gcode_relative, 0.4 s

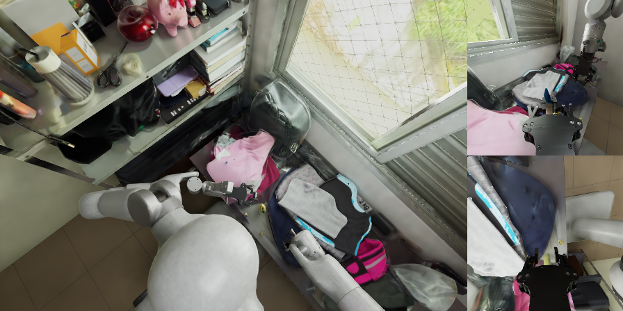R 269 -166 172, 0 0 -100, -99 12 -1, 36. L 273 71 236, 66 -74 -16, -75 -67 1, 17. Camera 119 25 1201, 20 24 -95, 76 -65 0

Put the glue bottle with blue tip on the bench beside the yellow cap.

T1 G91 G1 X0.0 Y0.0 Z0.0 A0.0 B0.0 C0.0 S36.5
T2 G91 G1 X-20.8 Y-35.9 Z-42.0 A0.8 B0.6 C-3.7 S0.0
